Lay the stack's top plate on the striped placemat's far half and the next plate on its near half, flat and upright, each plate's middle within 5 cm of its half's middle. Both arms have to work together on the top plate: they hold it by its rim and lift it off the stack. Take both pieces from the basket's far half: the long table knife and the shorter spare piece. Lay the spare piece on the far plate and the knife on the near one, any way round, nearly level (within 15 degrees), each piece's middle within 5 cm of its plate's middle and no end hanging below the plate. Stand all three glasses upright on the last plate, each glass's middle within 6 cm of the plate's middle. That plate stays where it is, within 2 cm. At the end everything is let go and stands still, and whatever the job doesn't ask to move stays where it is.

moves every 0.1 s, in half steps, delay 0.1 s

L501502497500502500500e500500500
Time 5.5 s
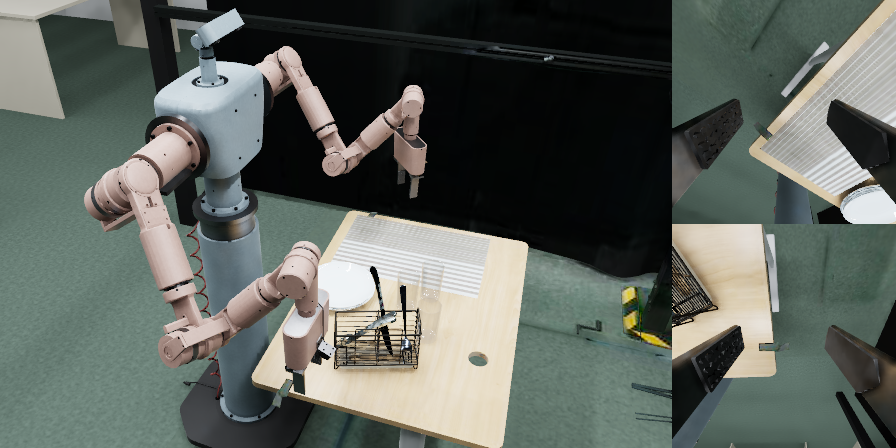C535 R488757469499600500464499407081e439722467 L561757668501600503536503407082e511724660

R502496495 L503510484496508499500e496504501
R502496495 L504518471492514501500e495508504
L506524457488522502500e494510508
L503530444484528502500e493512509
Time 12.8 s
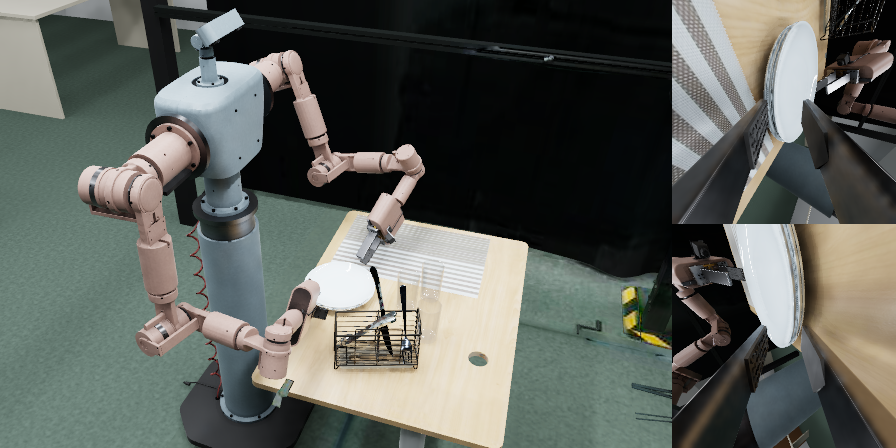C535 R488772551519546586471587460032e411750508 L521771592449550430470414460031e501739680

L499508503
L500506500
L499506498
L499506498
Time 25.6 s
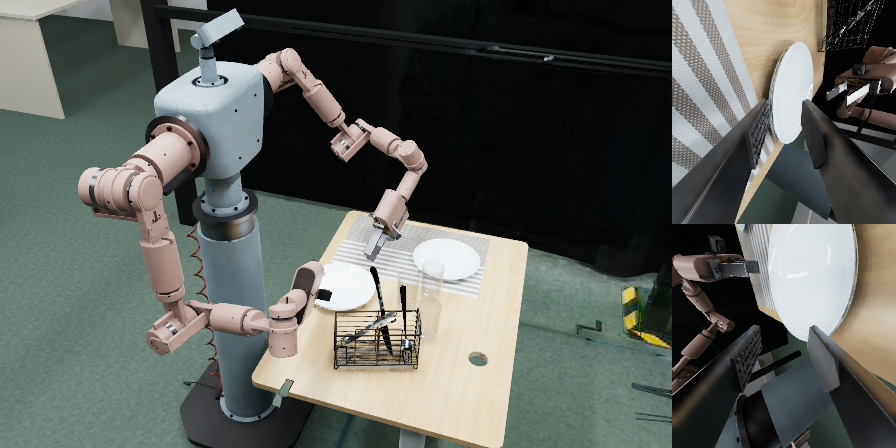C535 R491760555520547586470586459045e416749508 L523769593450550430470414459030e523722708

L485502499e503498501
hold
hold
hold
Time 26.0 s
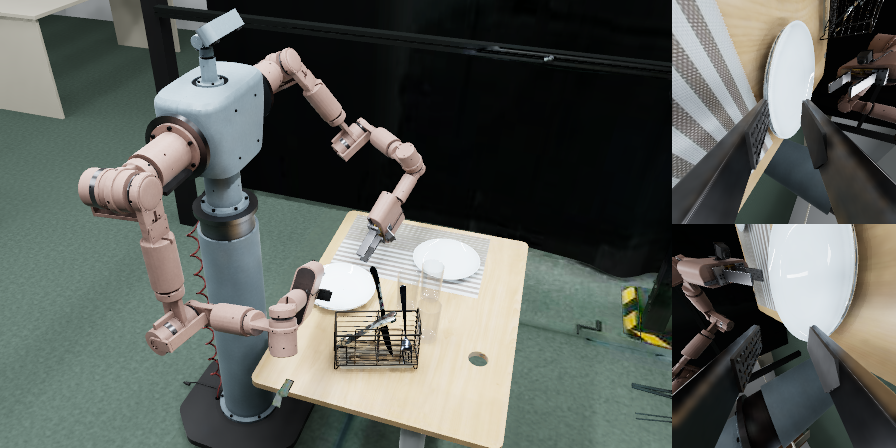C535 R491760555520547586470586459045e414749507 L522770594449550430471414459030e524721708

hold
R494520494e483504489
R479560482e450510467
R470572477e442510461
R480542486e467504478
R492510496
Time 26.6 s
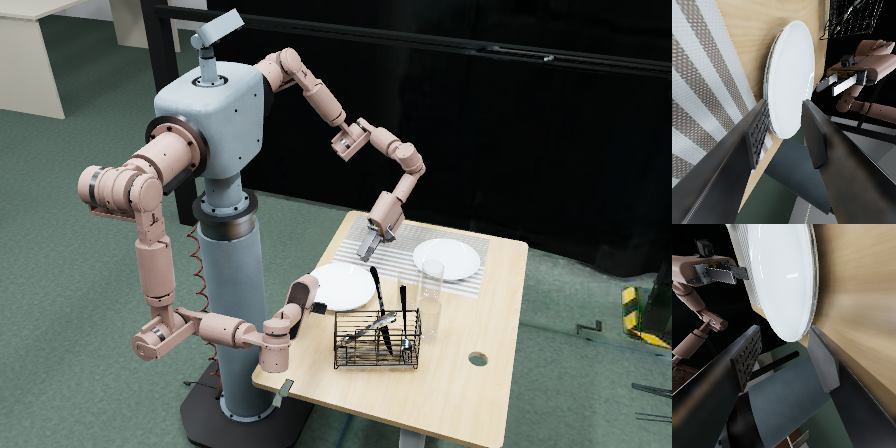C535 R487770552520547586470586459045e409750504 L522770594449550430471414459030e524721708

hold
hold
hold
hold
R502504499502500499485 L500506500
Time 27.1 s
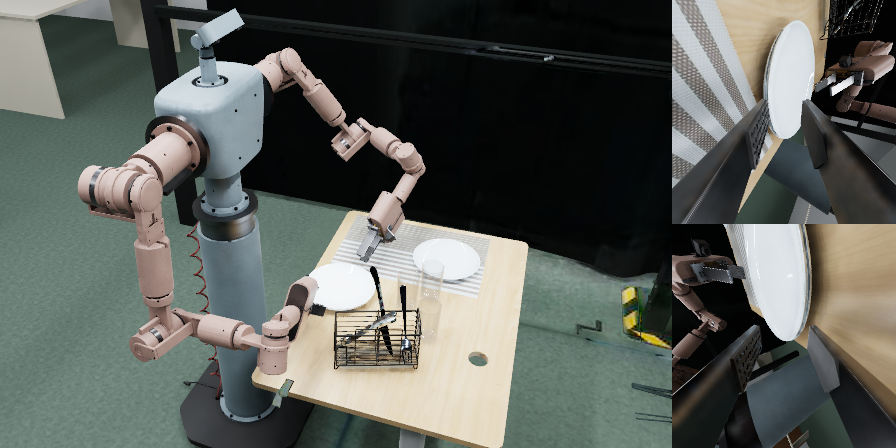C535 R487770552520547586470586459045e408750503 L522770593449550430471414459030e524721708

R501508497501500502485 L499510498
R501510497501500502493 L499510496
R503508497 L501508497
R503508497 L501508497
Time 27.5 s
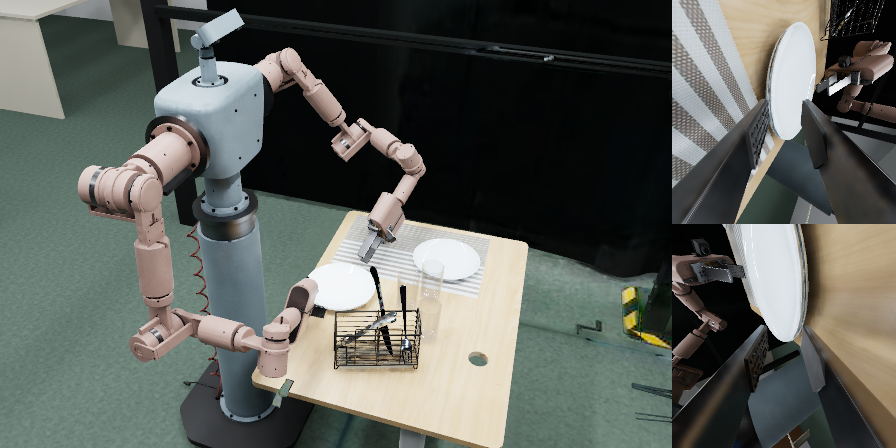C535 R487771551519546587470587460032e408750503 L522771593449550430470414460030e524721708

R501506497 L499508498
R501506497 L499506498
R502506499 L499506498
R502506499 L499506498
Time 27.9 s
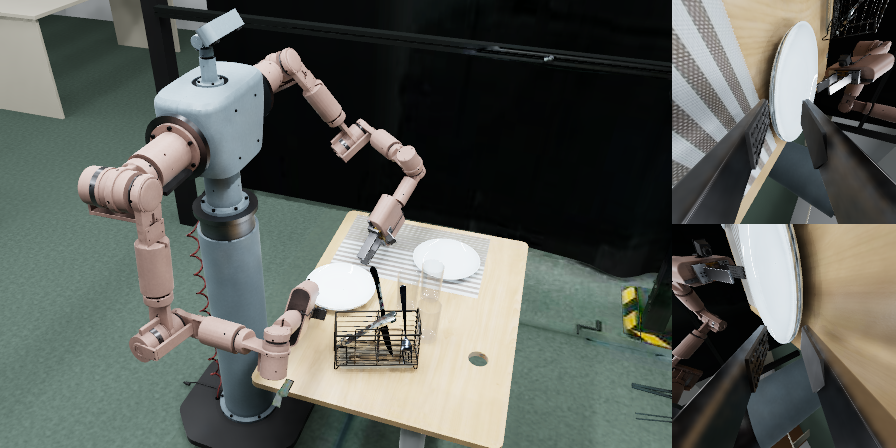C535 R488773551519546587470587460031e408750503 L522772593449550430470414460030e524722707

R499504498 L499506498
R499504498 L499504498
R501504497 L499504498
R503504501 L499504498
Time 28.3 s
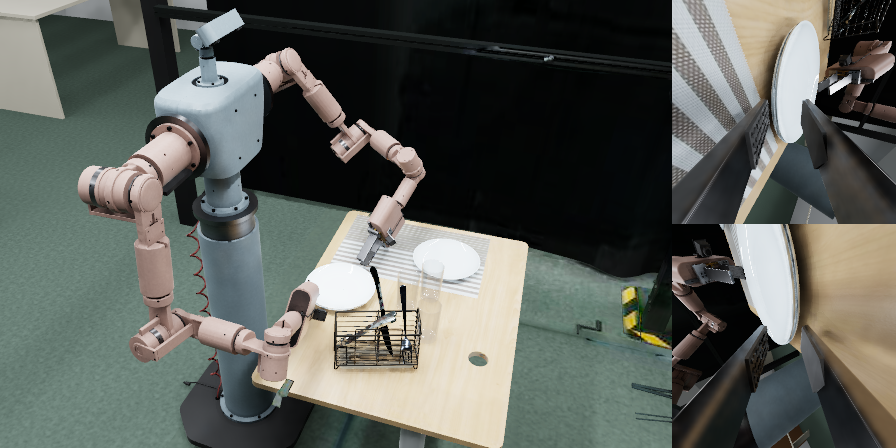C535 R488773551519546587470587460031e408750503 L522773593449550430470414460030e523722706

R503502503 L499502496
R503500503 L497502497
R503502503 L497502497
R501502504 L496500495
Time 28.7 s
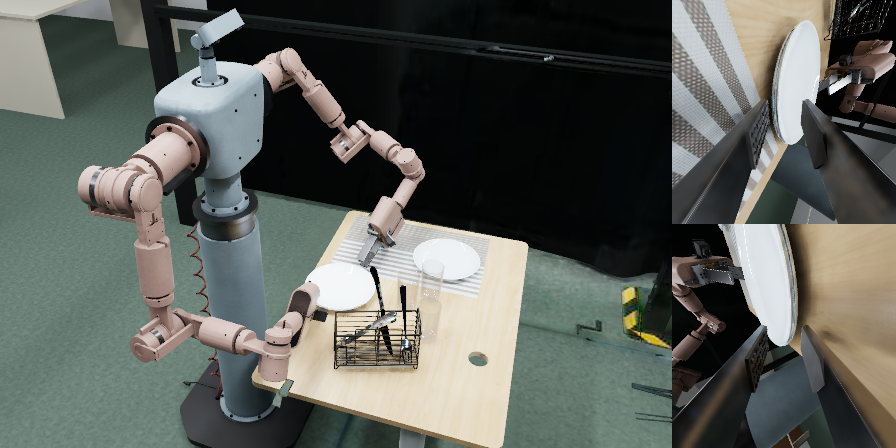C535 R488774551519546586470587460031e408750503 L522774592449550430470414460030e523722706

R501500504 L498500494
R501500504
hold
hold
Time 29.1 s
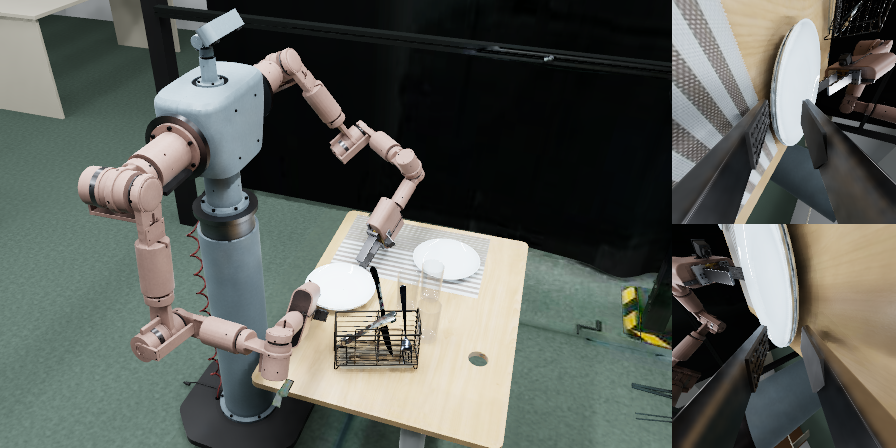C535 R488774552519546586470587460031e409750503 L521774592449550430470414460030e523723706

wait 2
R502500499 L497502499
R504498501 L495504498
R506500504 L492502494
R506500506 L493502492
R507500508 L492500490
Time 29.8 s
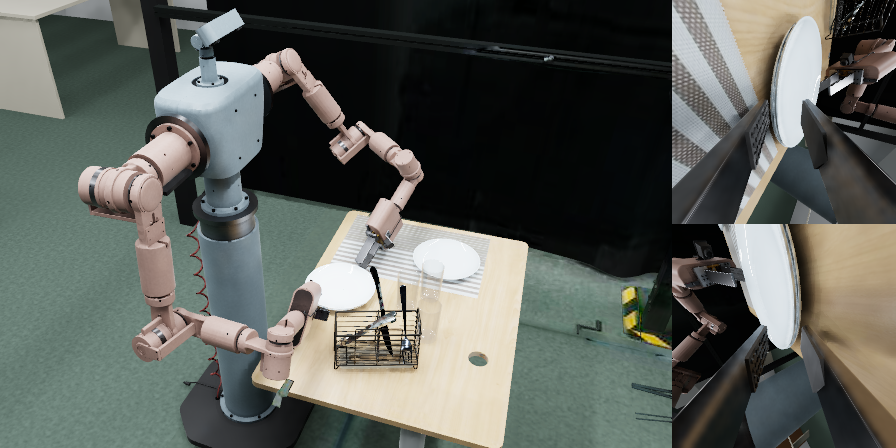C535 R489774552519547586470587460031e409750503 L520774591449550430470414459030e523723705

R508498510 L492500490
R505498507 L495500493
R501500502
R500498500500500500491 L497498499500500500492
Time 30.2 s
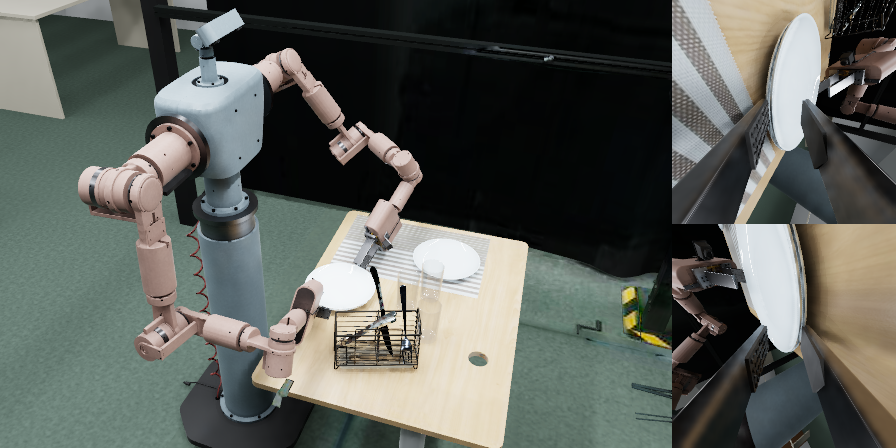C535 R490774553519547586470587460031e410750504 L520774589449551430470414459030e523723705

R501498502500500500492 L497498499500500500492
R503496501499500498488 L497496499500500500488
R503494503499500498490 L497494499500500500490
R504492505500500500490 L496490495500502500495
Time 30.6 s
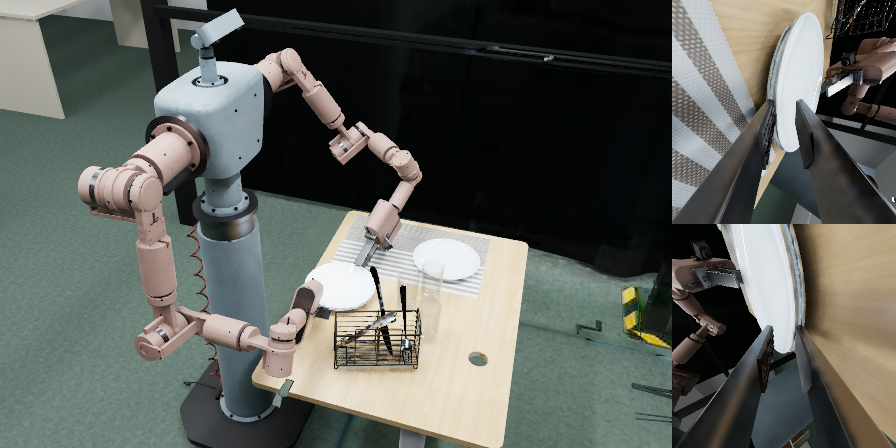C535 R490774554519547586470586459017e410750504 L519774589449551430470414459015e523723705

R504492505500500500493 L496490495
R503494503500500500487 L497494497
R501498502500500500488
hold
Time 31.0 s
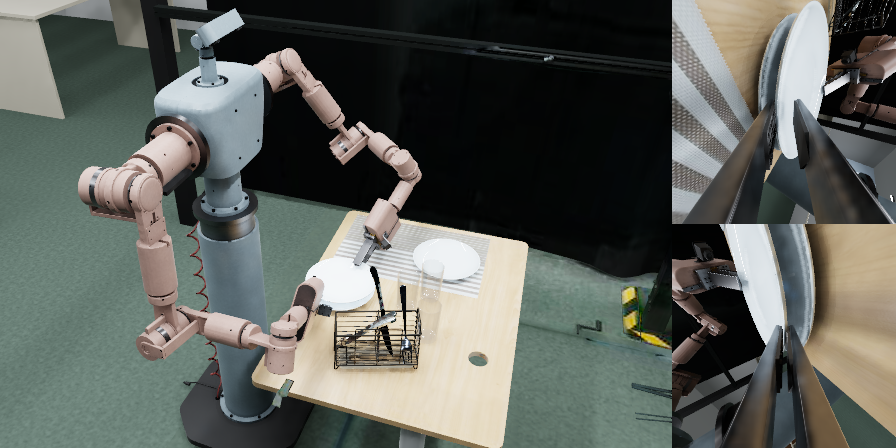C535 R491773554519547586470586459003e411750505 L518773589449551431470414459014e523723704

hold
hold
L496502495500500500495
L492504488500500500495
L492502490500500500488
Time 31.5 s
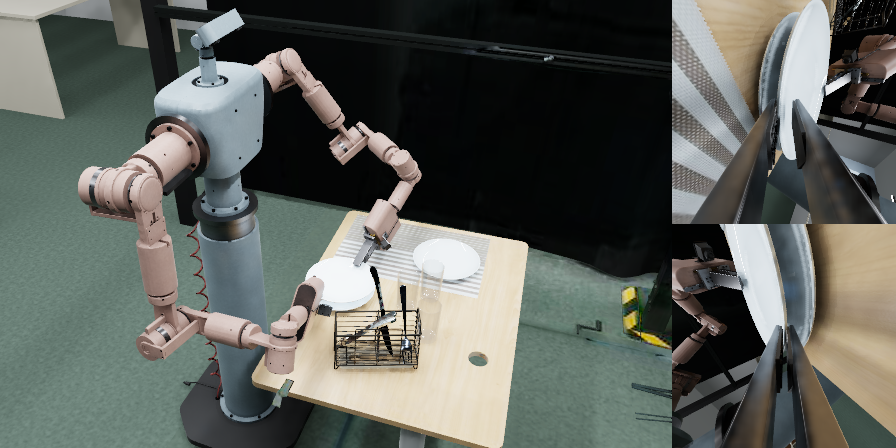C535 R491772554519547586470586459002e411750505 L518774588449551431469414459010e523723704

L496500495498500501489
hold
hold
hold
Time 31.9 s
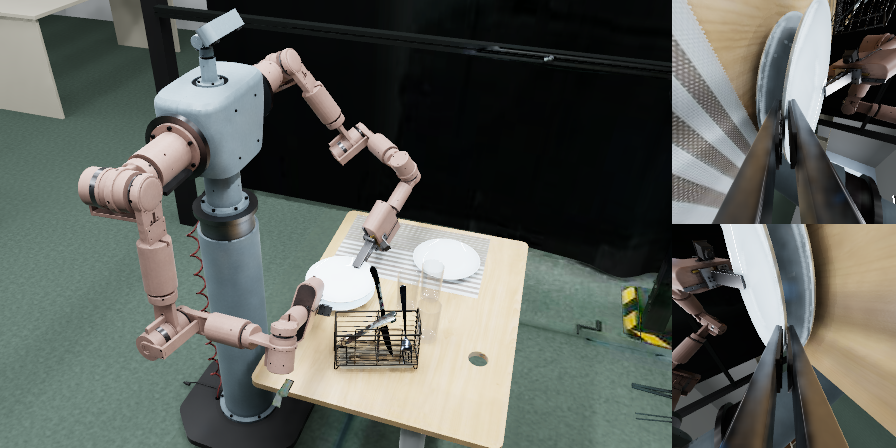C535 R491773554519547586470586459002e411750504 L518774587449551431469414459004e523723704

R500486500 L499486498
R500474500 L499474498
R500482500 L499480498
R502494499500500500528 L499492498
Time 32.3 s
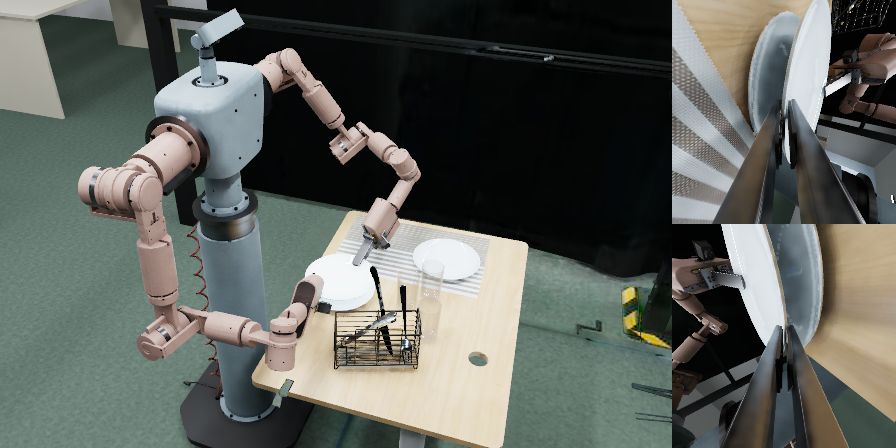C535 R491770554519547586470586459002e411750504 L518771587449551431469414460004e523723704

R502498499500500500528
R500500500500500500512
hold
hold
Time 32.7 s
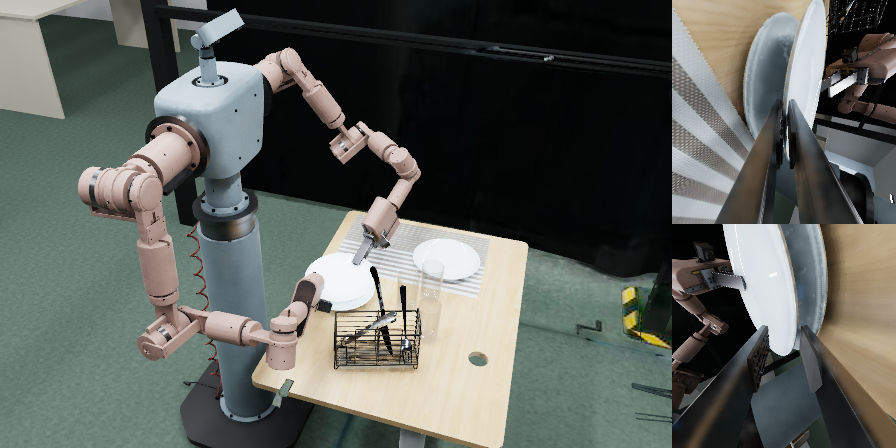C535 R491769554519547586470586459029e412749504 L517771587449550431470414460003e523723704

hold
R496498495 L505500507
R492498490 L508498512
R491498486 L508496512
R492498488 L508498512
R492488490500500500508 L508488510
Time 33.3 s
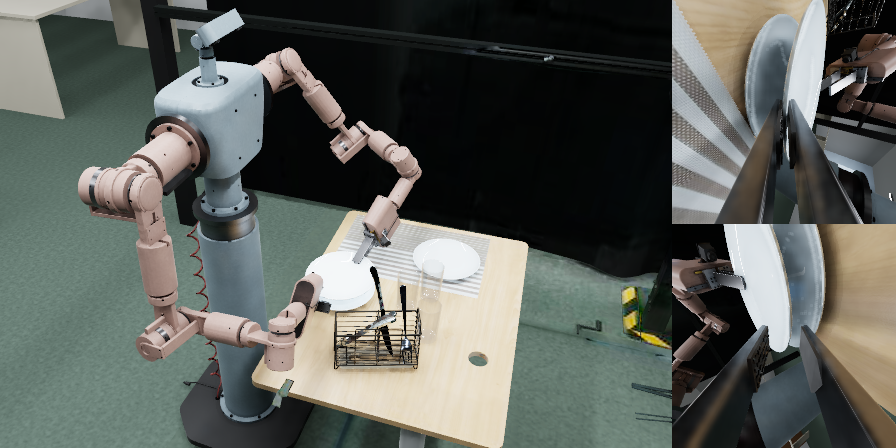C535 R490768553520547586470587459029e411749503 L518770588448550430470413460003e524722705

R492478490500500500508 L507478508
R495484493 L506482506
R498484494500500500508 L505482507
R495478493500500500508 L505476507
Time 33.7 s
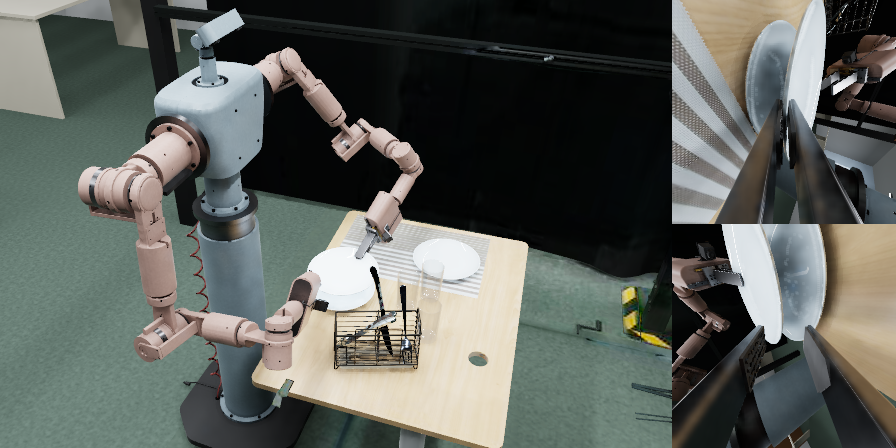C535 R489765551519547586470586460042e411749502 L519767590448550431470413460003e525721707

R495484493e495498487 L506484504
R499496496e494500489 L503494503
hold
hold
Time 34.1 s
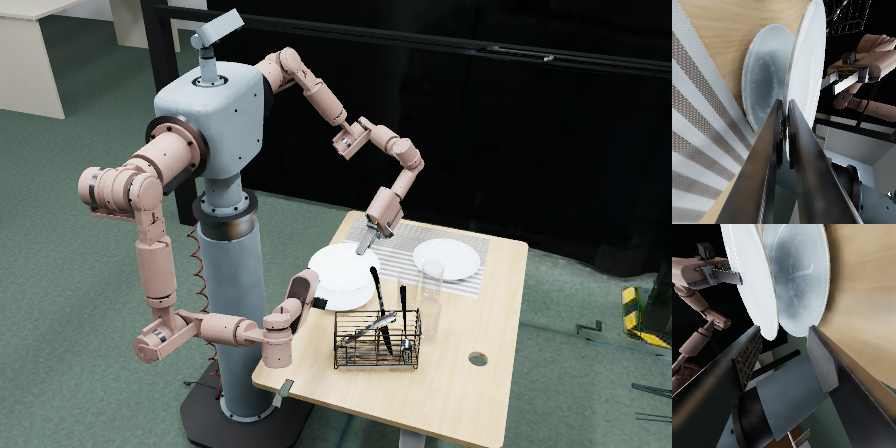C535 R488763550519547586470586460044e411749500 L520765591449550430470413460003e525720709

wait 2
L514506521502496499497e496502518
L547518577503488501497e481504560
L580530646503480503497e464500606
L594534698505474502497e451490635
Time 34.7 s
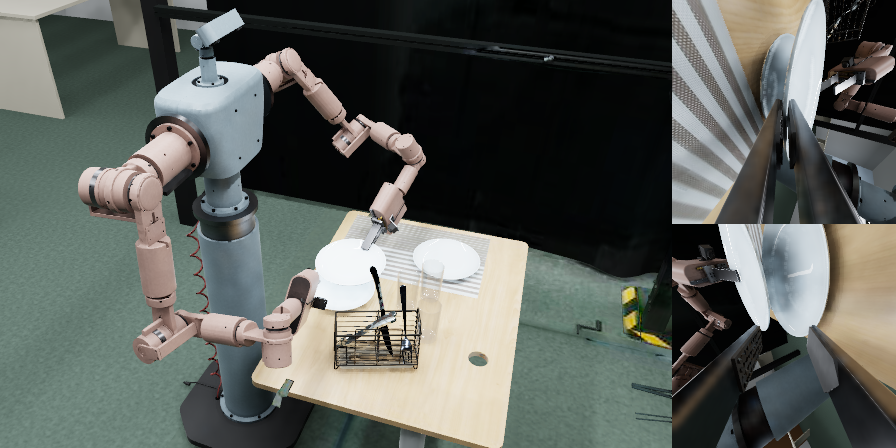C535 R488763550519547586470586460044e411749500 L529766605453550427473414458003e521719719

L587524713508474497497e445478637
L566510689509480495497e449472614
L536502625507488495497e468476571
L514500552e486488531
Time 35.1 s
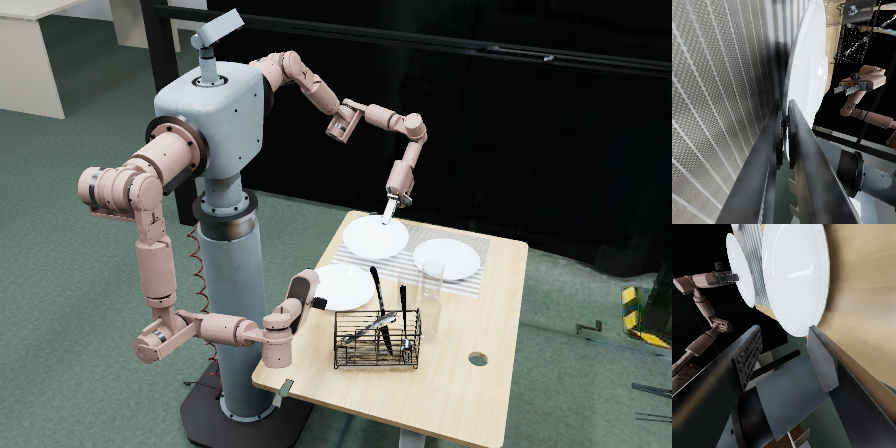C535 R488763550519547586470586460044e411749500 L543769642466555424477417450003e513716739

L502500512
hold
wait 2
L500512500
L500524500
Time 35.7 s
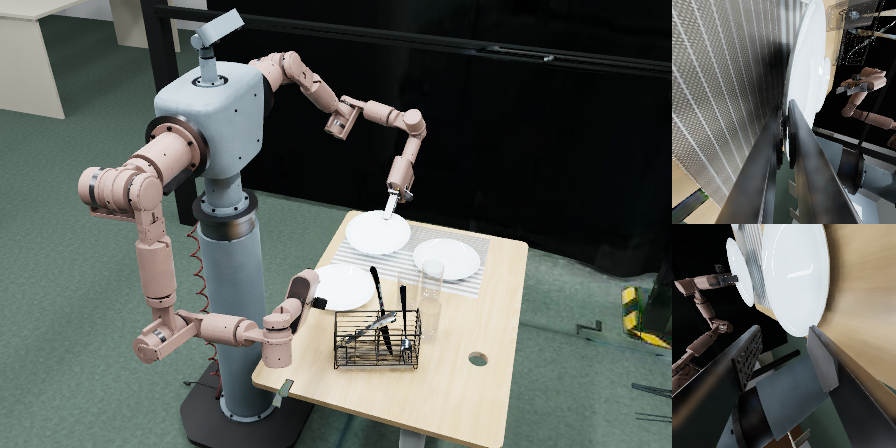C535 R488763550519547586470586460044e411749500 L543770643466555424477417450003e512715742

L500530500
L500526500
L499520498
L497516499
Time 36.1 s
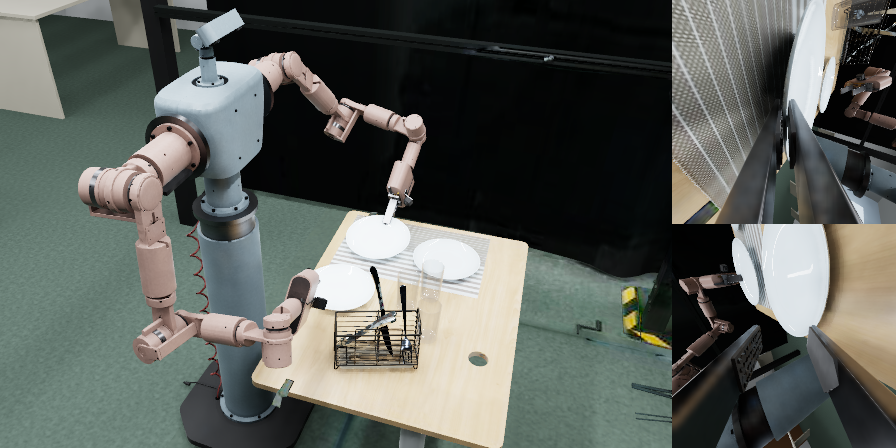C535 R488763550519547586470586460044e411749500 L543775643466555424477417450003e512717740

L501510502500500500514
L501506504500500500506
L501504504500500500506
L501504504500500500505
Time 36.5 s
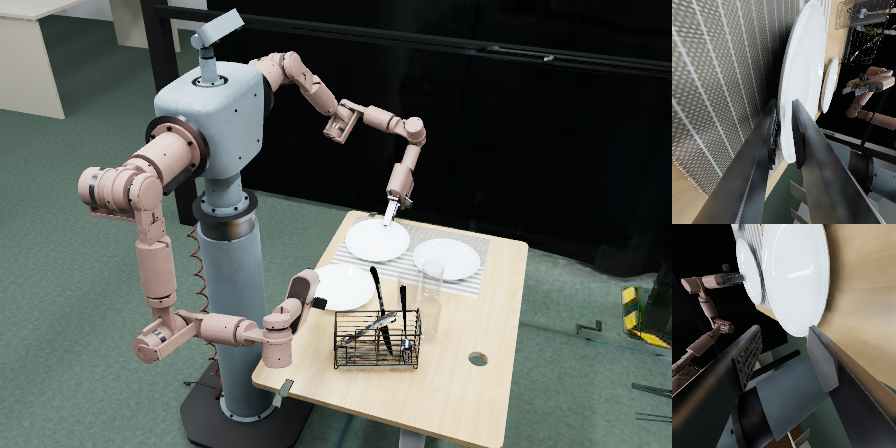C535 R488763550519547586470586460044e411749500 L543776644466555424477417450013e511717740

L507502513500500500509
L509500518500500500506
L509498520
L509498518
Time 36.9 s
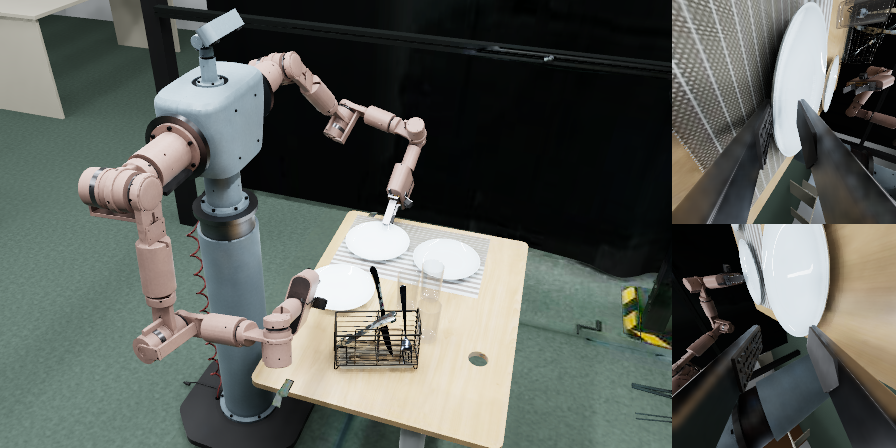C535 R488763550519547586470586460044e411749500 L544777646466555424477416450021e511717740

L508498516
L507498514
L505498513
L504488511500500500509
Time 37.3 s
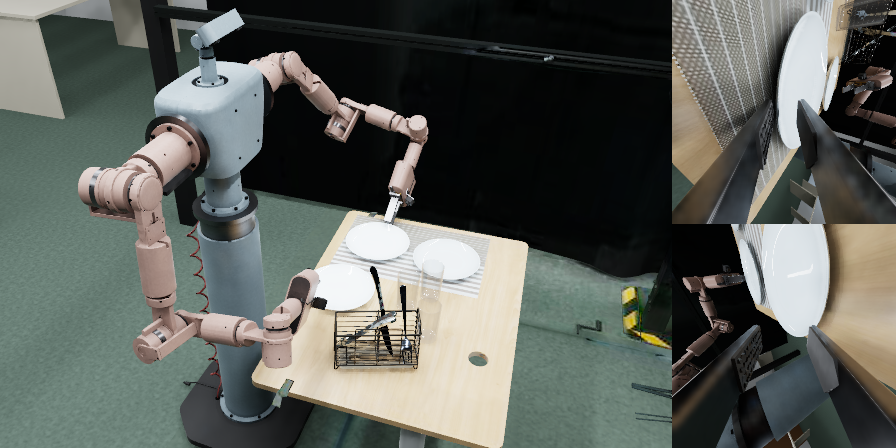C535 R488763550519547586470586460044e411749500 L545776649466555424477416450021e512716741

L503478509500500500509
L505472507
L505472507
L502482506
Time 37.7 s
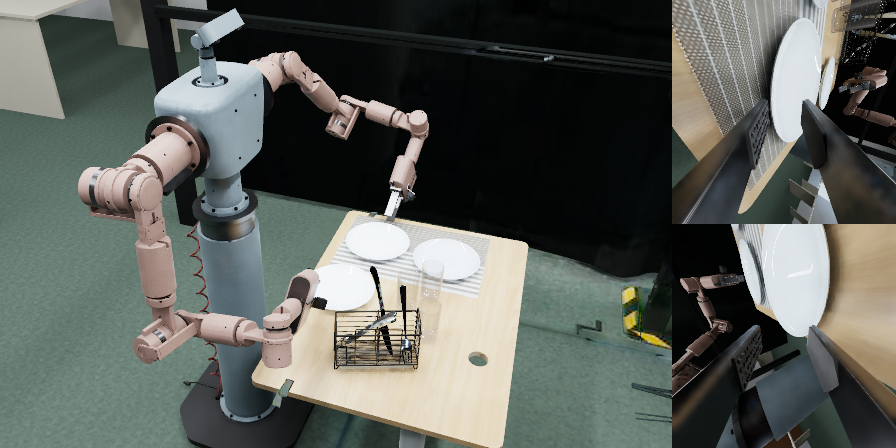C535 R488763550519547586470586460044e411749500 L546771651466555424478416450030e512714743

L501494504
hold
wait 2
L513472523e508480510
L531414568e516442533
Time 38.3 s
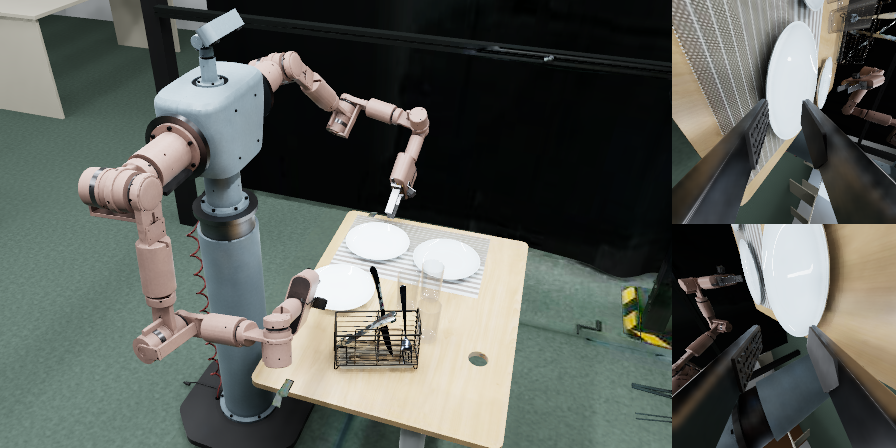C535 R488763550519547586470586460044e411749500 L546768652465554424477416451030e513711745

L537398580e516432539
L524442544e509460520
L508486512
hold
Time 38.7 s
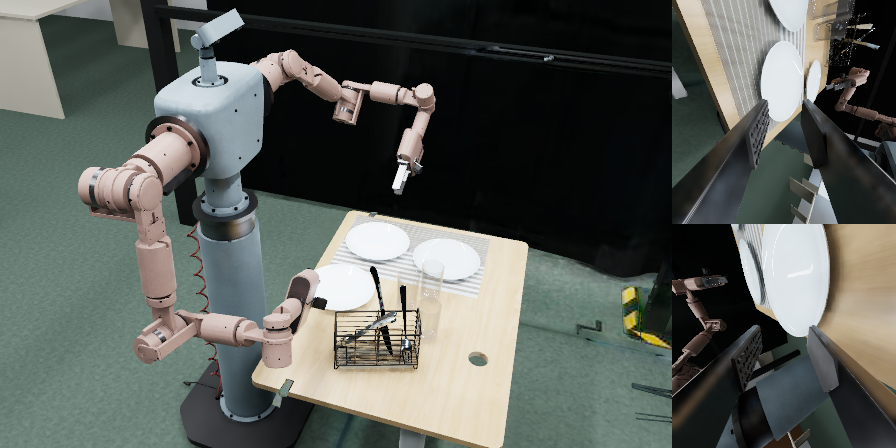C535 R488763550519547586470586460044e412749500 L552755663466555424477416450030e515703749

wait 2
R501490504e511498500
R507462513497492503500e542488498
R511430519493482505500e585472493
R512406521487476505500e614456491
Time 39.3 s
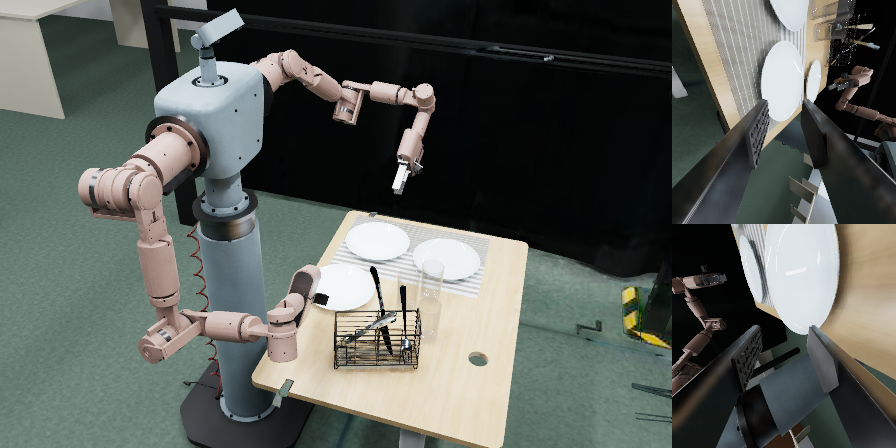C535 R489756552513549586470585456044e420746500 L552755663466555424477417450030e515703749

R505396515479476506500e626440491
R502400506472478504500e625428493
R499412496469482503500e611426496
R499430492473488501500e587434499
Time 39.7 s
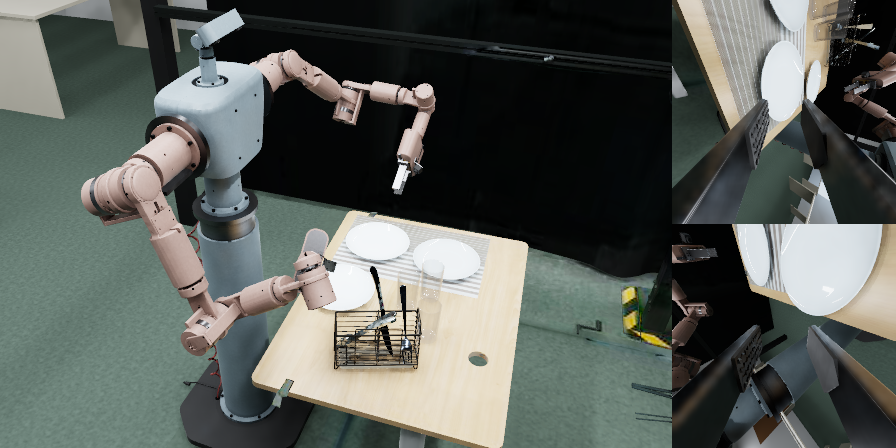C535 R488737554497564576473573437044e441735498 L552755663466555424477417450030e515703749

R499456492483494500500e553456500
R501482497493498498500e522482501
R502496499
hold
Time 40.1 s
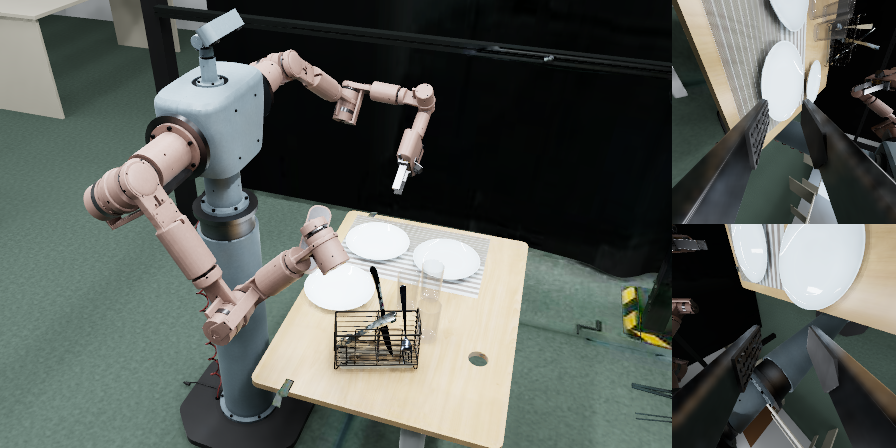C535 R488731552495570571475568431044e451727498 L552755663466555424477417450030e515703749

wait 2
R508498499497502503500e508492499
R532490495490510512500e531468493
R560482489478520523500e557436488
R581474477466532529500e573404484
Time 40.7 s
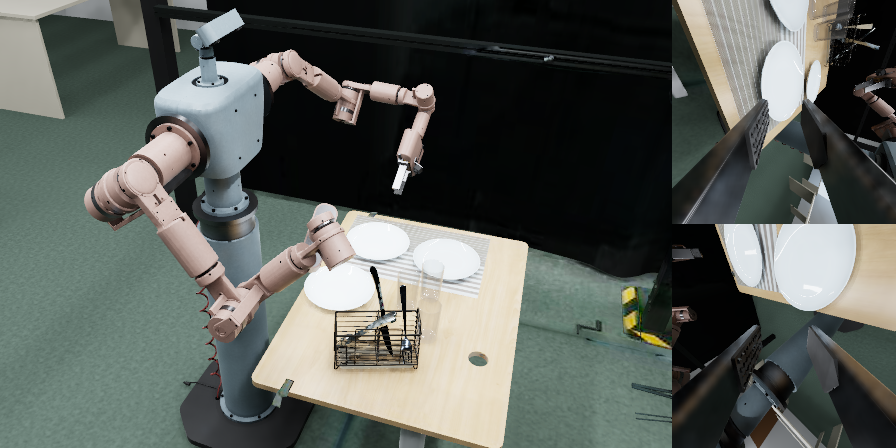C535 R494731551493575565462559428044e456720497 L552755663466555424477417450030e515703749

R593468464456542531500e579382484
R594464449450548526500e574366486
R589460434446552521500e562364490
R578456427450552514500e547372494
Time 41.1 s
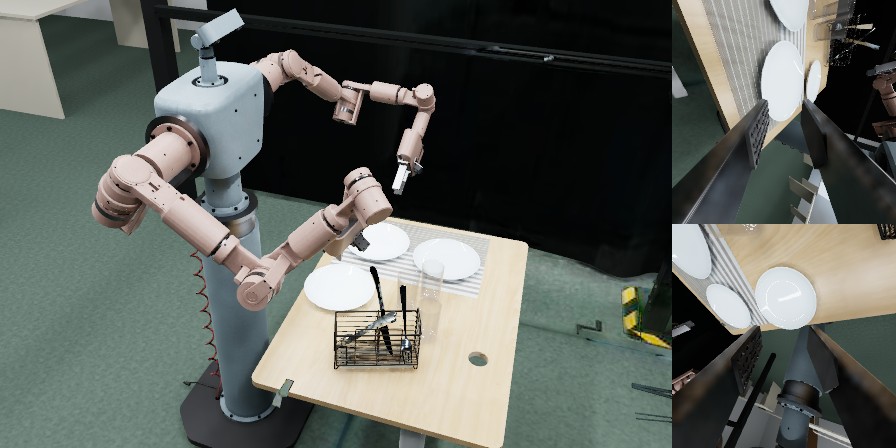C535 R513725541493592538428521434044e469698494 L552755663466555424477417450030e515703749

R559458434458544509500e531396497
R534470454474528503500e516434498
R512484481489510500500e506472498
R503496497
